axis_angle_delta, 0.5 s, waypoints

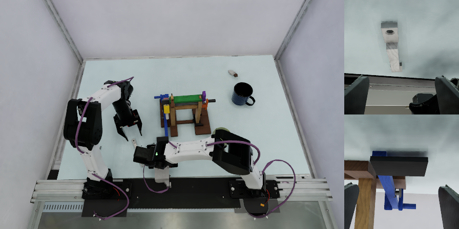R 184 74 44, 46 2 -89, -6 100 -1, 71. L 234 207 57, -28 -15 -95, 38 -92 3, 59. Camera -185 7 961, 50 2 -87, 0 -100 -3

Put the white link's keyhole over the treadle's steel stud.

right position: 0.0 0.0 0.0; gripper: 7.1
left position: -1.4 -0.2 -0.4; rotation: 0.27 0.87 0.40 1.9; gripper: 6.0
